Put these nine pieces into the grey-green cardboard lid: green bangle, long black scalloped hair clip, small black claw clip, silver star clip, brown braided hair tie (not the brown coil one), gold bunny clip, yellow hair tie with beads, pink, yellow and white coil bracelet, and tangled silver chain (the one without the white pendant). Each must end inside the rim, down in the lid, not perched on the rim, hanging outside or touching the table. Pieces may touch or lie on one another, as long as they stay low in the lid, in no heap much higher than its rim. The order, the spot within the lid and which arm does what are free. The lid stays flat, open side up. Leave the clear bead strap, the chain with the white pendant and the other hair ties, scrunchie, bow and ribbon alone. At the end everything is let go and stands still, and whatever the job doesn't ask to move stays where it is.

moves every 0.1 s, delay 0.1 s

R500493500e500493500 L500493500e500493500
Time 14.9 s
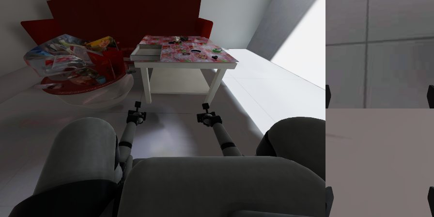C546 R586664378514568572598479501089e575608262 L447660381489565575598519499089e455608263

R504485500e501486500 L499487499e499486500
R504479500e501480500 L499480500e499480500
R504478500e501478500 L498479500e500478500
R505478499e500475501 L498478499e500476500
R505477499e501476501 L498477499e499476500
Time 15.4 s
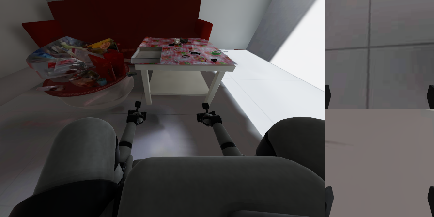C546 R590653380514568572598479500089e578598265 L452650385490565575598518498089e458598267

R505477500e501477501 L499478500e499477500
R505477500e501477501 L499479499e499477500
R505478500e501477501 L498478499e499477500
R505478500e501477501 L498478500e499477500
R505478500e501477500 L498479499e499478500
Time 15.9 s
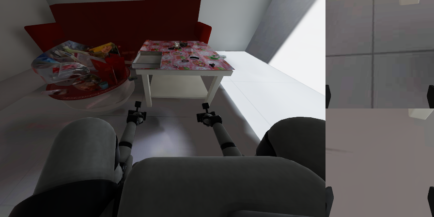C546 R583656379513568572598479502089e573601263 L445653382488565575598518499089e453601264

R505478500e501477500 L498479499e499478500
R504478499e501477500 L498478500e499477500
R504478499e501477500 L498478500e499477500
R505477500e501477500 L499478499e499477500
R505477500e501477501 L499479499e499477500
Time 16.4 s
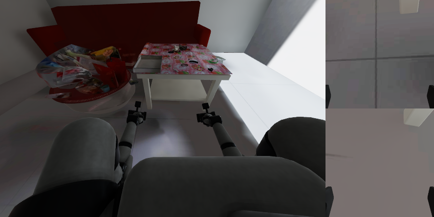C546 R586659385514568572598479501089e575604269 L448655388489565575598518499089e456604270

R505477500e501477500 L498478499e499477500
R505477500e501477500 L497478500e499477500
R505477500e501477500 L498479499e499477500
R504477500e501477500 L499479499e499477500
R505478500e501477500 L498479499e499477500
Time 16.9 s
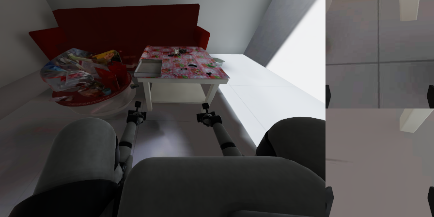C545 R584659383514568572598479501089e573603267 L446655387489565575598518499089e454603268

R505477500e501477500 L498479499e499478500
R504478500e501477500 L498479499e499478500
R504478500e501477500 L498479499e499477500
R505477500e501477500 L499479499e499477500
R505478499e501477500 L498478500e499477500
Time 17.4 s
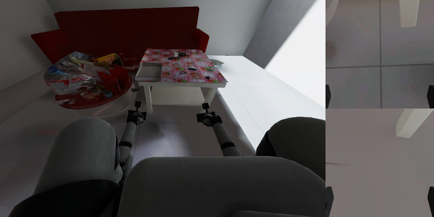C545 R585655383513568572598479501089e575600268 L447651386489565575598518499089e455600268

R504478499e501477500 L498478499e499477500
R505477500e501477500 L498479499e499477500
R505477500e501477501 L498479499e499478500
R504477500e501477501 L498479499e499478500
R504477500e501477501 L499479499e499478500
